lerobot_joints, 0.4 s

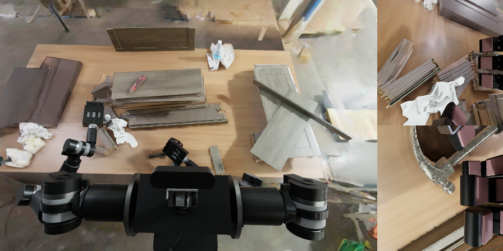R joints 120 -107 -162 -45 -119 20 106, 398 90 18, 6 65 -76, 99 9 15, 0, tips -16 94 160, -29 124 153, -9 98 86, -7 118 62. L joints 63 40 110 111 1 -49 146, 529 560 248, 55 -52 -66, -58 -80 15, 77, tips -24 -97 160, -8 -176 184, -14 -199 159, -15 -216 130. Camera -38 -15 1370, 43 1 -90, 2 -100 0
{"right_j1.pos": 119.5, "right_j2.pos": -107.2, "right_j3.pos": -161.6, "right_j4.pos": -45.4, "right_j5.pos": -119.3, "right_j6.pos": 20.2, "right_j7.pos": 106.0, "right_grip.pos": 0, "right_thumb_x.pos": -16.3, "right_thumb_y.pos": 93.6, "right_thumb_z.pos": 160.0, "right_index_x.pos": -28.6, "right_index_y.pos": 124.1, "right_index_z.pos": 152.6, "right_middle_x.pos": -8.7, "right_middle_y.pos": 98.1, "right_middle_z.pos": 86.1, "right_ring_x.pos": -6.5, "right_ring_y.pos": 117.5, "right_ring_z.pos": 62.5, "left_j1.pos": 62.8, "left_j2.pos": 39.7, "left_j3.pos": 109.9, "left_j4.pos": 110.6, "left_j5.pos": 0.7, "left_j6.pos": -49.0, "left_j7.pos": 145.9, "left_grip.pos": 63, "left_thumb_x.pos": -24.3, "left_thumb_y.pos": -96.6, "left_thumb_z.pos": 160.3, "left_index_x.pos": -8.5, "left_index_y.pos": -175.8, "left_index_z.pos": 183.7, "left_middle_x.pos": -14.5, "left_middle_y.pos": -199.2, "left_middle_z.pos": 159.4, "left_ring_x.pos": -14.9, "left_ring_y.pos": -216.3, "left_ring_z.pos": 129.5}

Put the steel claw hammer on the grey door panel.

{"right_j1.pos": 116.4, "right_j2.pos": -106.4, "right_j3.pos": -154.3, "right_j4.pos": -49.7, "right_j5.pos": -127.8, "right_j6.pos": 15.2, "right_j7.pos": 107.2, "right_grip.pos": 0, "right_thumb_x.pos": -16.3, "right_thumb_y.pos": 93.6, "right_thumb_z.pos": 160.0, "right_index_x.pos": -28.6, "right_index_y.pos": 124.1, "right_index_z.pos": 152.6, "right_middle_x.pos": -16.7, "right_middle_y.pos": 94.0, "right_middle_z.pos": 83.2, "right_ring_x.pos": -13.8, "right_ring_y.pos": 113.9, "right_ring_z.pos": 60.2, "left_j1.pos": 62.8, "left_j2.pos": 39.7, "left_j3.pos": 109.9, "left_j4.pos": 110.6, "left_j5.pos": 0.7, "left_j6.pos": -49.0, "left_j7.pos": 145.9, "left_grip.pos": 63, "left_thumb_x.pos": -24.3, "left_thumb_y.pos": -96.7, "left_thumb_z.pos": 160.3, "left_index_x.pos": -8.5, "left_index_y.pos": -175.8, "left_index_z.pos": 183.7, "left_middle_x.pos": -13.9, "left_middle_y.pos": -199.7, "left_middle_z.pos": 159.7, "left_ring_x.pos": -14.2, "left_ring_y.pos": -217.0, "left_ring_z.pos": 129.9}
